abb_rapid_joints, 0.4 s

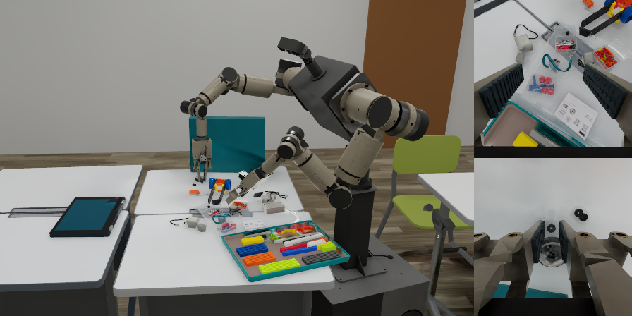R joints -128 -84 -53 51 -43 61 -56, 485 -262 28, 2 0 -100, 99 -12 2, 17. L joints -151 -100 115 -113 -22 98 22, 487 186 125, 35 -59 -73, -86 -51 0, 67. Camera 993 1618 833, -32 -88 -34, -94 34 0
T_ROB_R: MoveAbsJ [-128.1,-84.4,-53.2,51.2,-43.4,60.8,-55.7], vmax, fine, tool0;
T_ROB_R: g_MoveTo 17.2;
T_ROB_L: MoveAbsJ [-151.4,-100.1,114.7,-113.3,-22.2,97.9,21.8], vmax, fine, tool0;
T_ROB_L: g_MoveTo 66.9;

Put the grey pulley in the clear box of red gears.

T_ROB_R: MoveAbsJ [-128.6,-84.5,-53.3,50.8,-43.4,60.5,-55.9], vmax, fine, tool0;
T_ROB_R: g_MoveTo 16.7;
T_ROB_L: g_MoveTo 66.3;
